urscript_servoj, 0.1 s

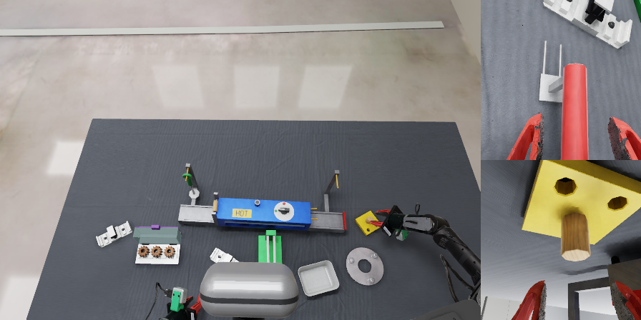R joints 17 106 -94 -153 41 -58, 446 -490 78, 37 44 -82, -77 64 -1, 42. L joints 38 112 -15 -62 -70 90, 157 178 87, 55 -45 -70, -25 -89 38, 38. Camera 62 -3 1261, 48 2 -88, -1 -100 -2
servoj([0.3022, 1.8417, -1.6484, -2.6724, 0.7218, -1.0095]) # right
rq_move(137) # right
servoj([0.6616, 1.9612, -0.2696, -1.0775, -1.2213, 1.5733]) # left
rq_move(147) # left

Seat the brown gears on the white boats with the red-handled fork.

rq_move(135) # right
servoj([0.6286, 1.9965, -0.2965, -1.1050, -1.2335, 1.5724]) # left
rq_move(149) # left
